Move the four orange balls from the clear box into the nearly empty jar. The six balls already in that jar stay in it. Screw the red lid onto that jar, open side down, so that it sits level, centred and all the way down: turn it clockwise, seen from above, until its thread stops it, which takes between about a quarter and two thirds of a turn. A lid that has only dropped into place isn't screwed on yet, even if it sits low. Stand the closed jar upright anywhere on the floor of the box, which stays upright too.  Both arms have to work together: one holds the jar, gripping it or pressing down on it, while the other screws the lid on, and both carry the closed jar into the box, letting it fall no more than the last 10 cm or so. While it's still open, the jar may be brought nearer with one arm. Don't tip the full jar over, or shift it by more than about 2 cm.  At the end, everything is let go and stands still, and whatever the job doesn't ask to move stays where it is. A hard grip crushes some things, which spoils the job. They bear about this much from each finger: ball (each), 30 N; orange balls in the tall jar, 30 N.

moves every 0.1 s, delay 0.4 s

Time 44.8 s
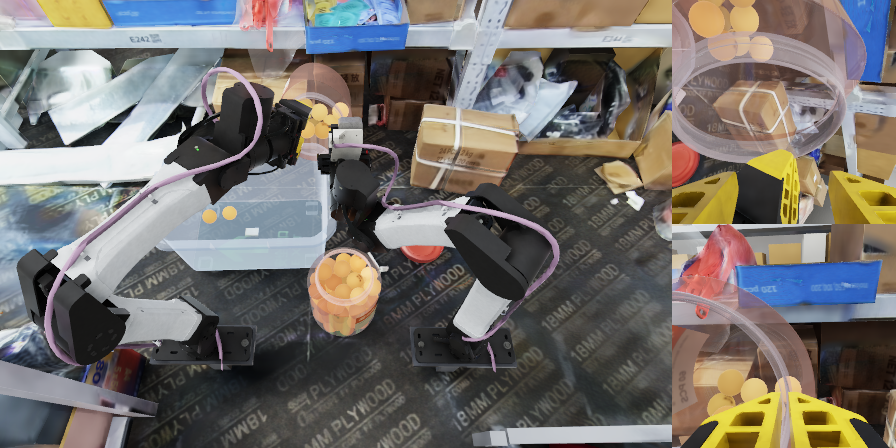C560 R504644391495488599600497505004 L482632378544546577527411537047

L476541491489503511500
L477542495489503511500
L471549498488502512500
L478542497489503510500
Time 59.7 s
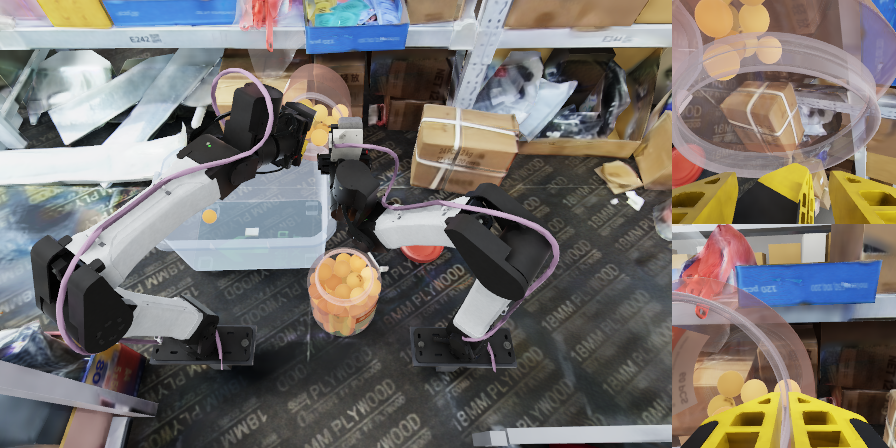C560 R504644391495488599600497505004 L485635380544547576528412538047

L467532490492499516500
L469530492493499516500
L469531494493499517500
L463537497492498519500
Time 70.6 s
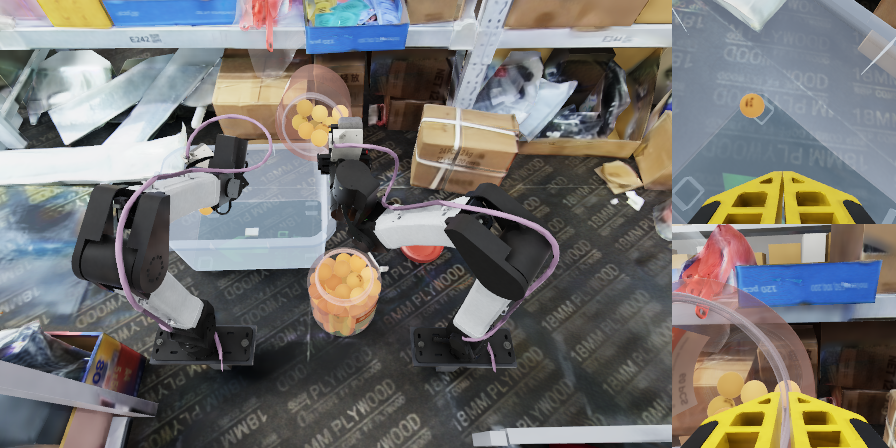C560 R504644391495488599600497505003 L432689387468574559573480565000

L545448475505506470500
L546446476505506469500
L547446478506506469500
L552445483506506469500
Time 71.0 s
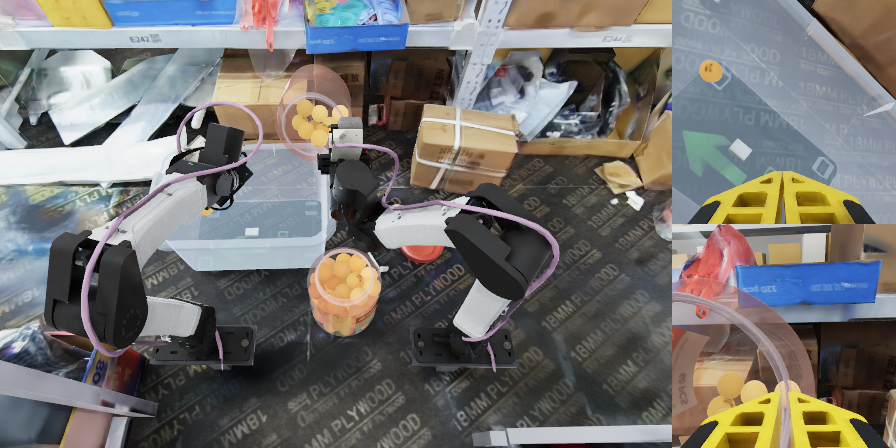C560 R504644391495488599600497505003 L444673381490575565568458560000

L556445487506506469500
L561446495506506470500
L563447501506505470500
L558456509506504474500
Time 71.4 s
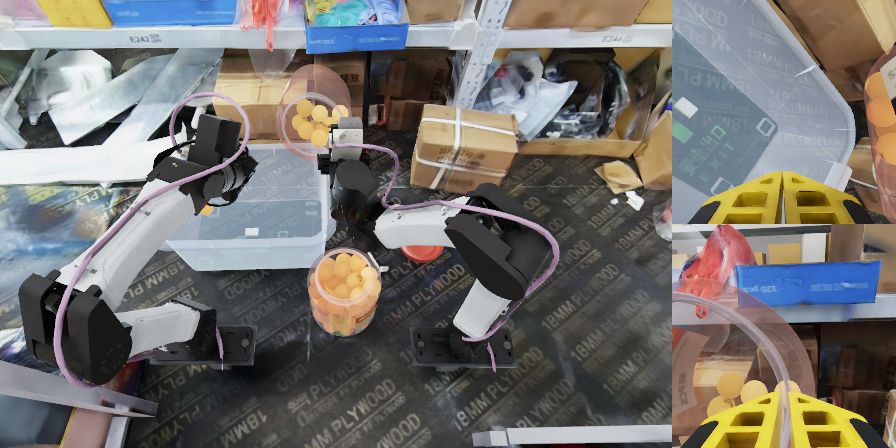C560 R504644391495488599600497505003 L456657376512570570558437552000

L552464515506503477500
L543469516506503480500
L534476517505502484500
L527480517505502487500
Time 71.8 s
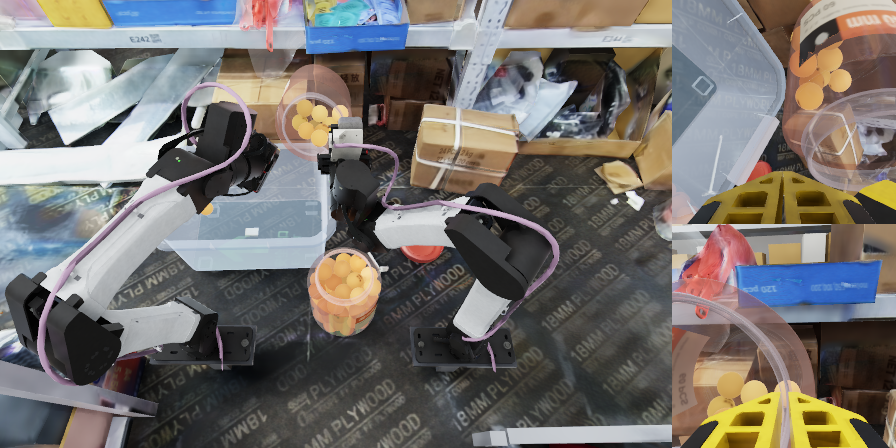C560 R504644391495488599600497505003 L473645375531562572544423547000

L522484516505502490500
L520485514505503491500
L517482509505503492500
L515481508505503492500
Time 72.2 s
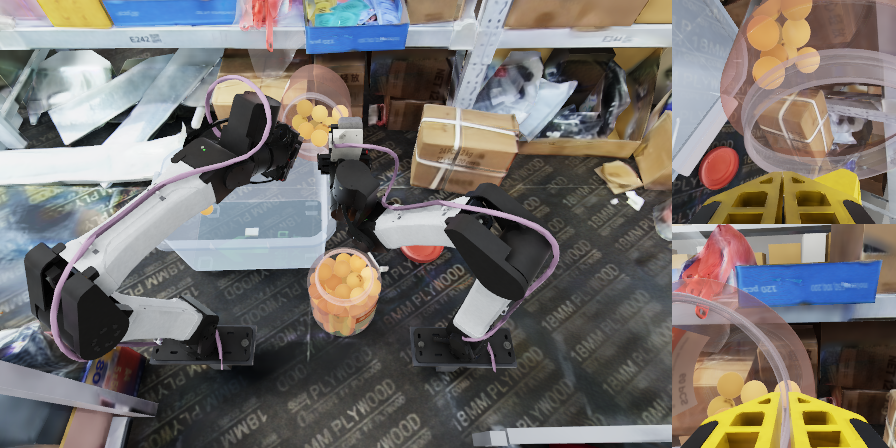C560 R504644391495488599600497505003 L482644381537558573536419546000

L514481506505503492500
L514482507505504493500
L514484507504504493500
L514485507504504493500
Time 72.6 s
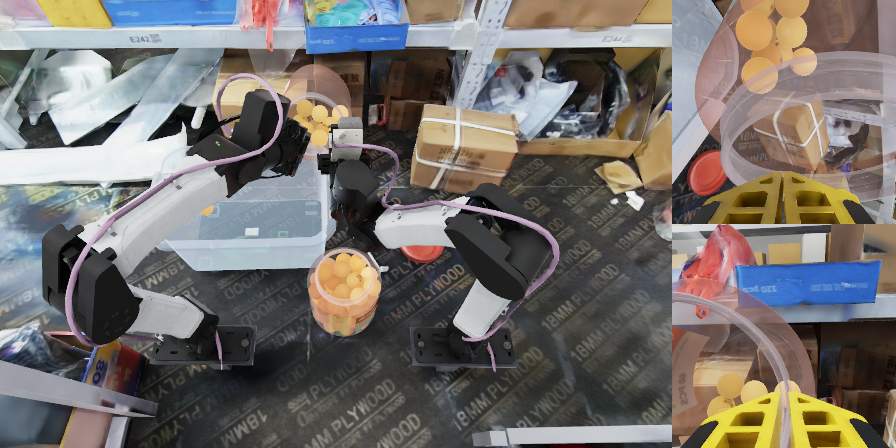C560 R504644391495488599600497505003 L485647385537557573534418546000

L513484506504503494500
L512482504504503494500
L510480503504503494500
L509479501504503493500
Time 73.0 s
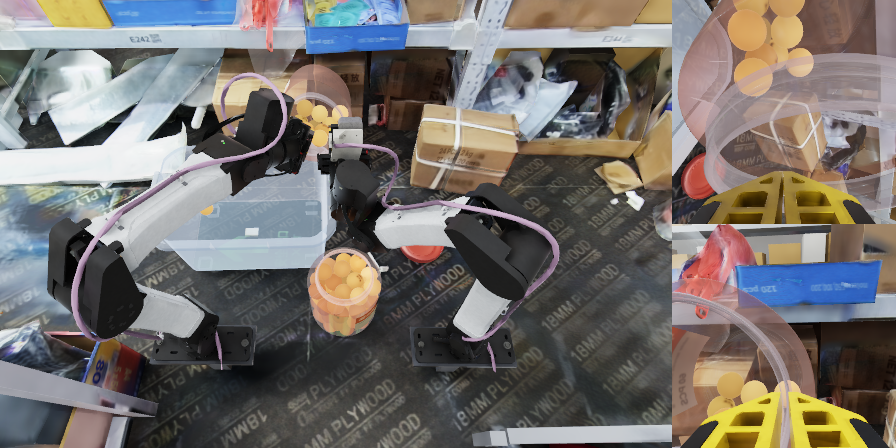C560 R504644391495488599600497505003 L487648387538557573534418546000

L509479500504503493500
L509480500504503494500
L508480500504503494500
L507482500504503495500
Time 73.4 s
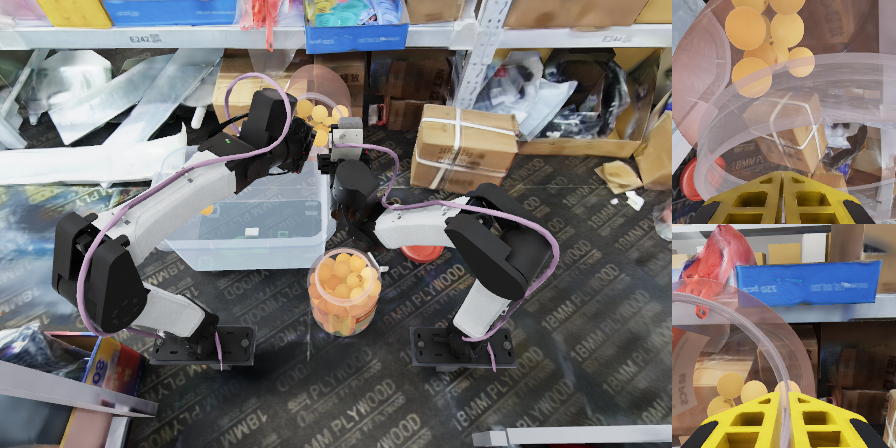C560 R504644391495488599600497505003 L487648388538556573534418546000

L505486499503502496500
L503491498502501497500
L501494498
L500495498
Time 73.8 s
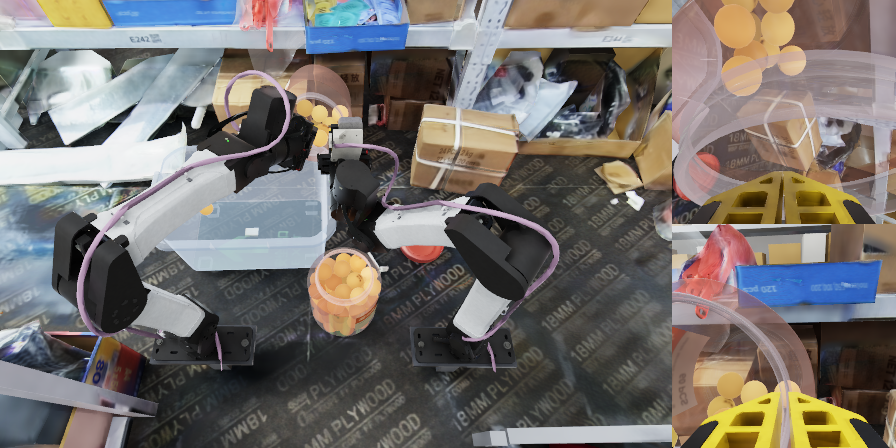C560 R504644391495488599600497505003 L489645388540554574532416544000

L499497499
L499499499
hold
L500502500
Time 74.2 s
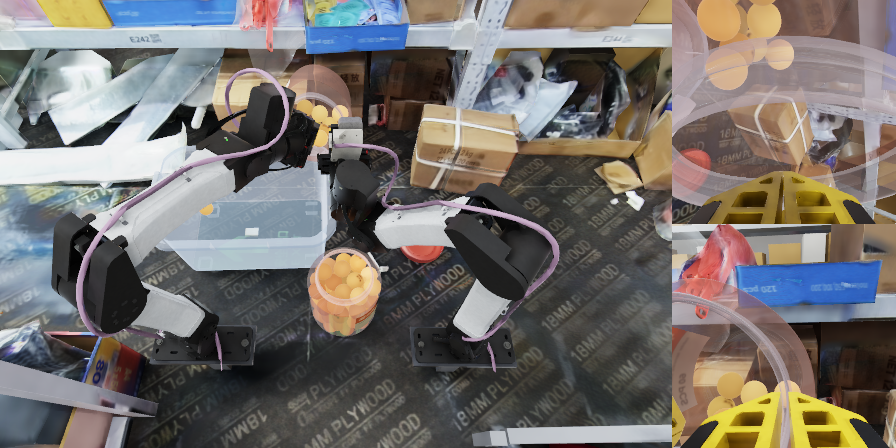C560 R504644391495488599600497505003 L489644388542552574530415542000

L500502500
L499502500
L499502500
L500502500
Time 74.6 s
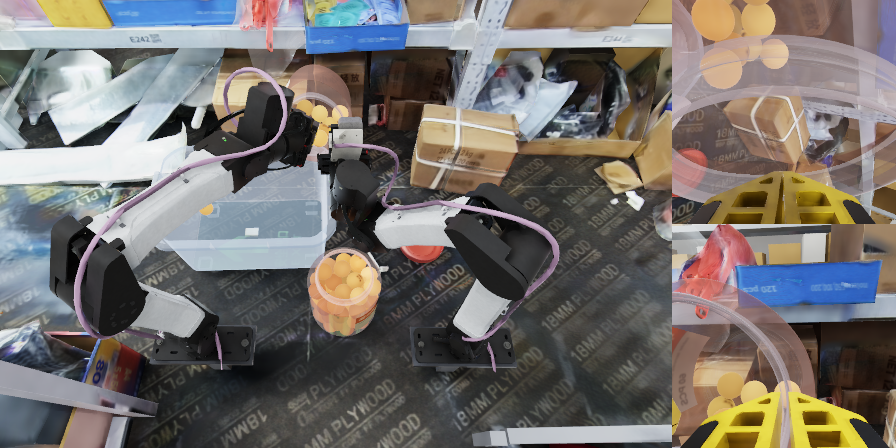C560 R504644391495488599600497505003 L489643388543551575530414542000

L500502500
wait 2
L493494489499501501524
L487487478499501501524
L475487469498500503539
L467493466497499506524
L464505468495499509513
L461526476492499515500
L457540484490498518500
L456546487489497520500
